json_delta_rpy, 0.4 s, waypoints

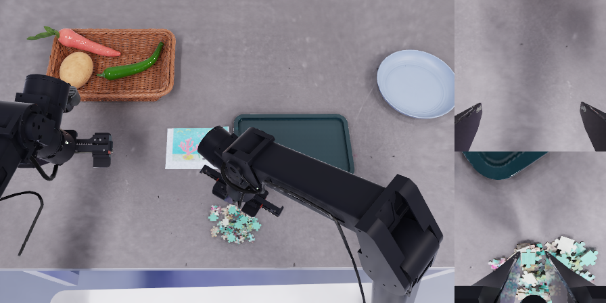R 247 -42 36, -2 5 -100, -54 -84 -3, 22. L 312 264 139, 24 0 -97, -1 -100 0, 87. Camera -4 -3 848, 41 -2 -91, -3 -100 1

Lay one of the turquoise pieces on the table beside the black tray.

{"right": {"position": {"x": -6.9, "y": 5.3, "z": 2.1}, "rotation": {"roll": 0.5, "pitch": 0.0, "yaw": -0.7}, "grip": 0.24}, "left": {"position": {"x": 0.0, "y": -0.1, "z": 0.1}, "rotation": {"roll": 0.1, "pitch": 0.0, "yaw": 0.0}, "grip": 1.00}}
